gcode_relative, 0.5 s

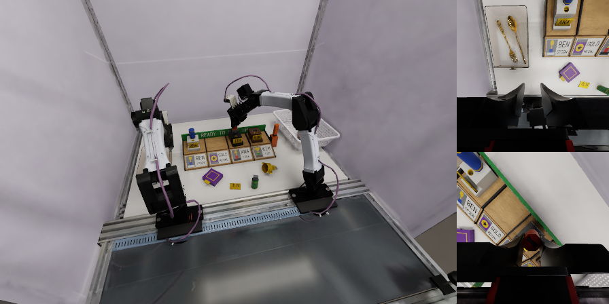R 444 -28 152, 46 52 -73, 76 -65 1, 32. L 209 327 227, 58 0 -81, 0 -100 0, 38. Camera -432 176 756, 72 -14 -68, -19 -98 0

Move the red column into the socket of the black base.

T1 G91 G1 X1.3 Y-4.2 Z-8.0 A0.3 B0.0 C-0.6 S0.0
T2 G91 G1 X0.0 Y0.0 Z0.0 A0.0 B0.0 C0.0 S37.9
